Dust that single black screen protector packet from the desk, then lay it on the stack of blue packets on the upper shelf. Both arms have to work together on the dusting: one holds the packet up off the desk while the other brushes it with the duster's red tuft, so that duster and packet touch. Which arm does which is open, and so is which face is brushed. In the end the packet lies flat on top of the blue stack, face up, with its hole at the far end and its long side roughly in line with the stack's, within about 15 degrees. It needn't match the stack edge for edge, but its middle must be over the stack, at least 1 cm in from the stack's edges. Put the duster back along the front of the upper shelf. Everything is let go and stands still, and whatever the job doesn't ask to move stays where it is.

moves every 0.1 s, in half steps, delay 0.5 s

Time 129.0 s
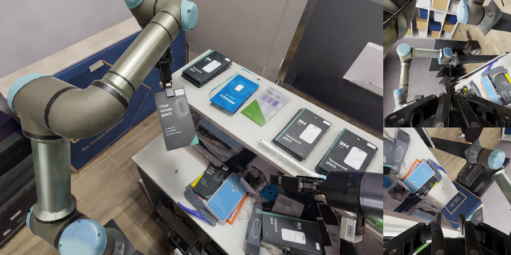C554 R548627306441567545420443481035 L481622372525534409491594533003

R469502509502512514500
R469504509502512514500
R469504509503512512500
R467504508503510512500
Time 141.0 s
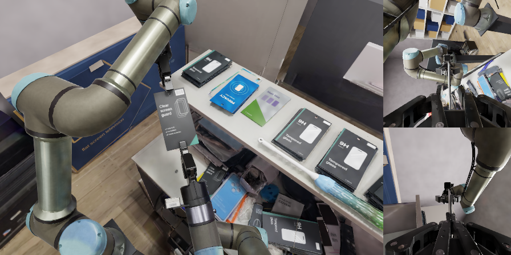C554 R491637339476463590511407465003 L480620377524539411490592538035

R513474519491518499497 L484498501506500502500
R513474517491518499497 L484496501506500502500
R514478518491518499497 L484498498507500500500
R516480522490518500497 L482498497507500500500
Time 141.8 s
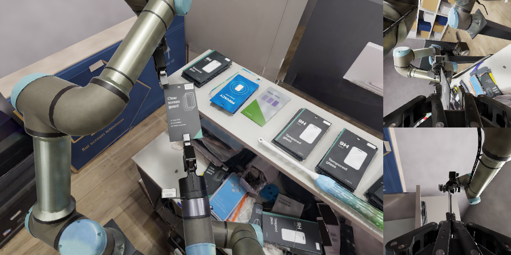C554 R494632344489471595505404471003 L476619381523547415487588545035

R518484523490520500497 L482498494506500502500
R516484522490516500497 L484498495506500502500
R516486522492516501497 L484500495
R518488523492516501497 L484500495506500502500
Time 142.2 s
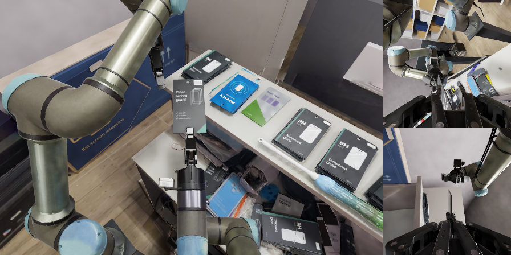C554 R497629348500477597502403477003 L473619380523551417487586549035

R520490524492520501497 L484500495507500500500
R518492523490518500497 L485498494507500500500
R518492523492518501497 L484498495506498502500
R517496525490516503497 L484498495506498502500
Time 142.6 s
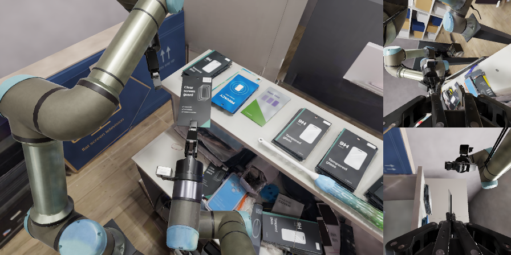C554 R501627353511483598500401483003 L470619379522554419485584552035

R518496526490518503497 L484498495506500502500
R518500526490516503497 L484498495506500502500
R520500524492518501497 L484498495506500502500
R520500524490518503497 L484498495506500502500
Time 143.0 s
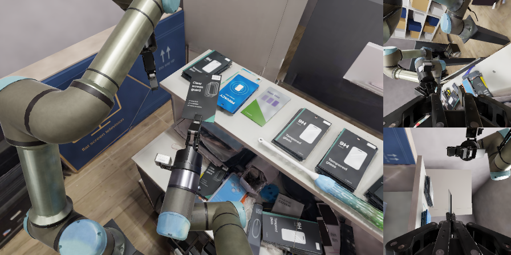C554 R504626357523489597499401489003 L468619378522557421485582555035

R521502525490518503497 L484498495507500500500
R521502525490516503497 L484500495
R520502524490516503497 L484498495506500502500
R518502526492518504497 L484500495
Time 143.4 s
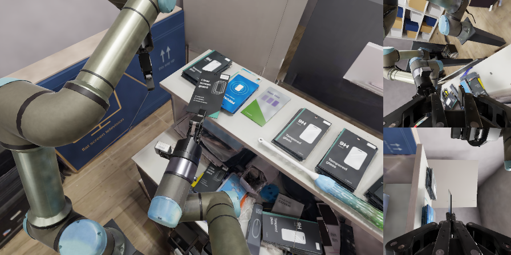C554 R508625362533495594500400495003 L465619378521560423483580558035

R520502524492518504497 L484498495506500502500
R518504523492516504497 L486500495507500500500
R512502514493510503497 L491498496
R509504514496508502497 L491498496
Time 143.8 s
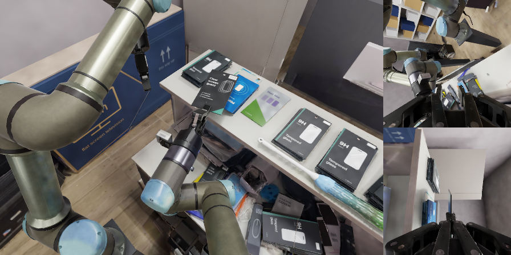C554 R512626366544502590501400501003 L462619377521563425483578560035

R512504514496510502497 L490498497502500501500
R513504517495510504497 L488498496504500501500
R512504514495510504497 L490498497
R511504513496508502497 L492498497
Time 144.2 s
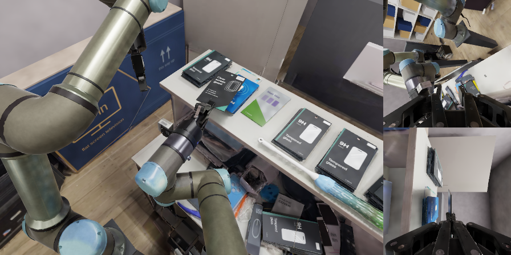C554 R515626370553507585504400506003 L460619376520566427483575563035

R512504511496508502497 L492500497502500501500
R509504509496508502497 L492500497
R507502507496506502497 L492498497504500501500
R506502509 L494498498
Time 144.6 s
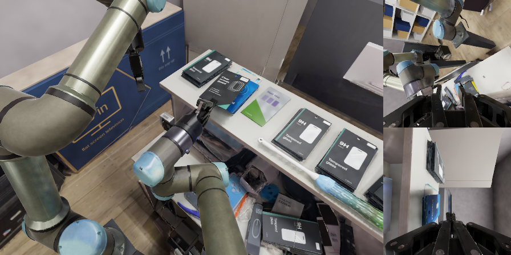C554 R517626372557510581506401508003 L458619376520567429482574565035

R506502509499502502497 L494498498
R507502507 L496500499
R508502506499504502497 L494500498502498501500
R506502505 L494498498
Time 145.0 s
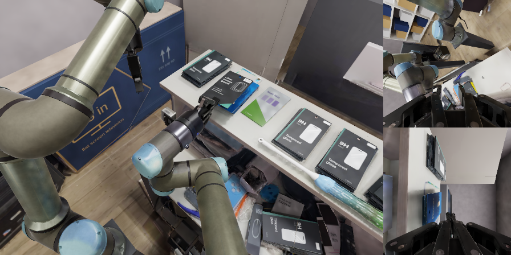C554 R519627374561513578508401510003 L457620376519568429482573565035

R505502506 L494498498
R504502505500502500497 L496498499
R505502506 L497498498503500500500
R506502505497504500497 L497498498
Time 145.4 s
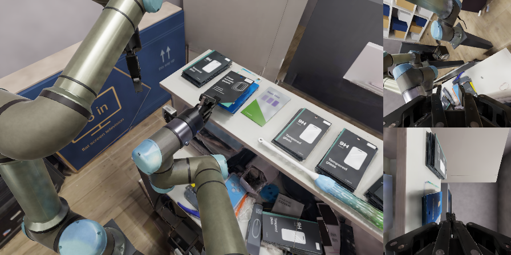C554 R520627375562514577509401511003 L457620375519569430482573566035

R505502504
R505502504 L497500500
R504502505 L496500499
R505502506 L496500499
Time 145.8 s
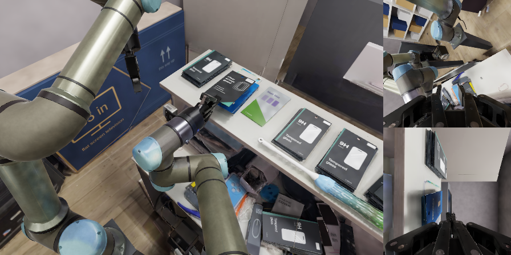C554 R520627376563514576509401511003 L456619375519569430481572567035

R506502505500502500497 L498500499502500501500
R505502504 L498500499
R505502504499504502497 L497500498
R502502504
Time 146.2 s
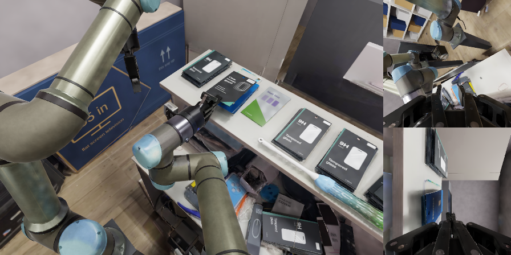C554 R521628377564515576510401512003 L455619375520570431481572567035

hold
hold
hold
hold
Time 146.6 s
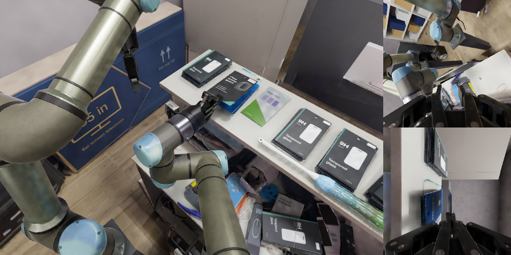C554 R522628378565515575510401512003 L455619375519570431481571567035

R500508500
R500514500
R500520500
R500520500
R500520500
R500518500
R500512500
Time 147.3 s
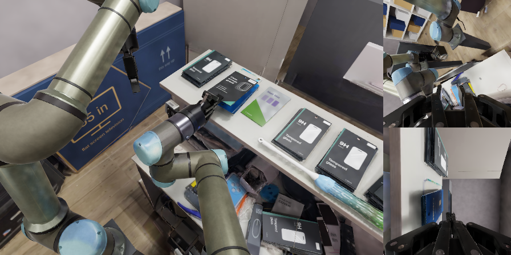C554 R522629378565516574510401512003 L455619375519570431481571568035

R501506498
R501502498495500504517
R501502498493500507517
R501498498489500509517
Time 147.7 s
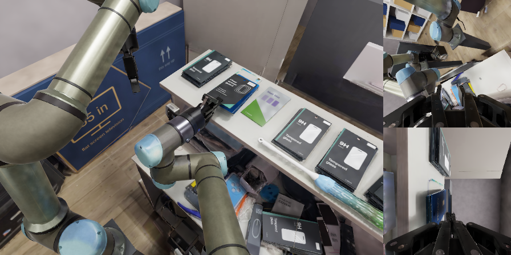C554 R522632378565516574511401512003 L455619375519570431481571568035

R501498498490500510505
R500504497486500512500
R498510496485500514500
R499514494485500514500
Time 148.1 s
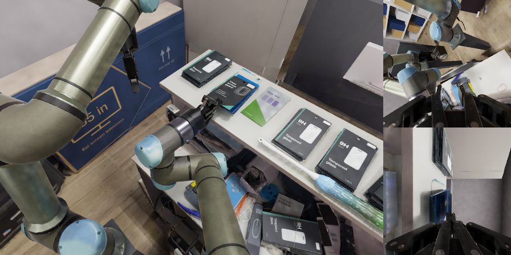C554 R522633378565519574512402515015 L455619375519570431481571568035

R499514494485500514500
R499514494485500514500
R499512494485500514500
R497510493486500512500
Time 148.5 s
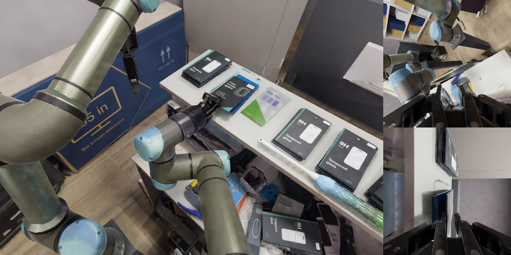C554 R521635378563530572519405523020 L455619375519570431481571568035

R497508493486500512500
R491504489491500509500
R489498485
R484498481
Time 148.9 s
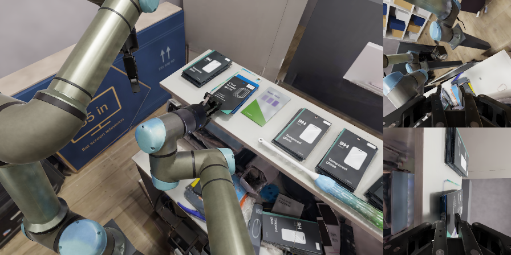C554 R521638377560543568528409532020 L455619375519570431481571568035

R485498479
R484494478
R482490477
R482488480
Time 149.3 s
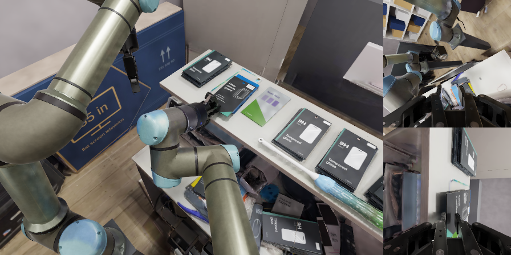C554 R519640375557550565533413538020 L455619375519570431481571568035

R484484481
R487478481
R487474481
R489476485
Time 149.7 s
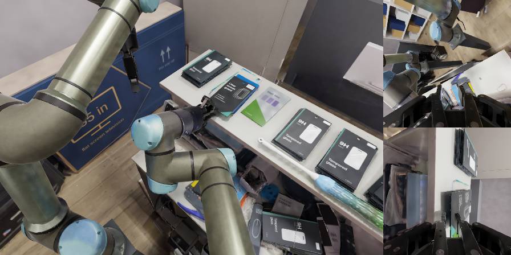C554 R516639372557550565533413538020 L455619375519570431481571568035

R489474487
R491470489
R491464489
R491466489
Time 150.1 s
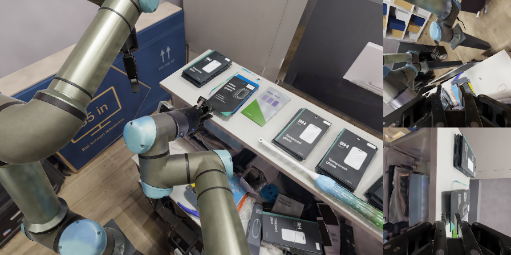C554 R514636369557550565533413538020 L455619375519570431481571568035

R496478492
R498488496
R501496498
R501496498
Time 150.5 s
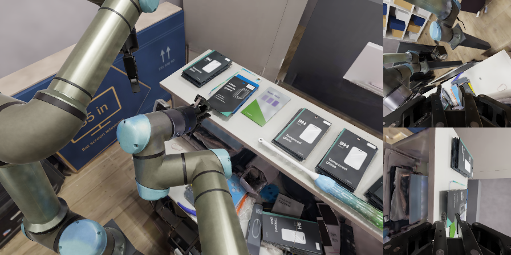C554 R512632366557550565533413538020 L455619375519570431481571568035

hold
hold
hold
hold
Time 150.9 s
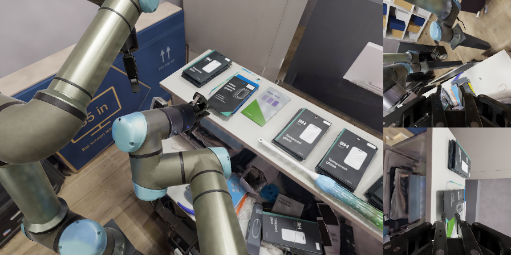C554 R511629366557550565533413538020 L455619375519570431481571568035

hold
hold
hold
hold
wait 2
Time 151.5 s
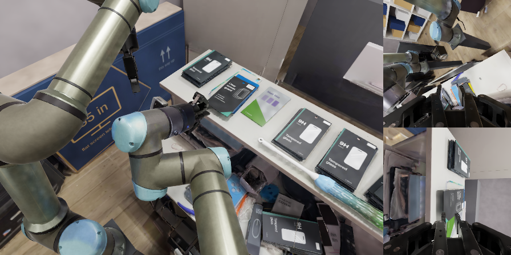C554 R511629365557550565533413538020 L455619375519570431481571568035

hold
hold
hold
hold
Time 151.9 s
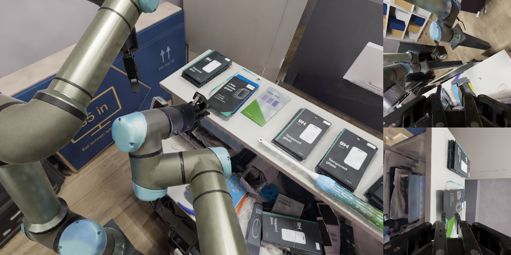C554 R511629365557550565533413538020 L455619375519570431481571568035

hold
hold
hold
hold
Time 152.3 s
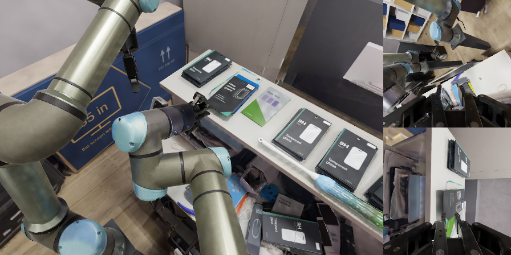C554 R511629365557550565533413538020 L455619375519570431481571568035

done
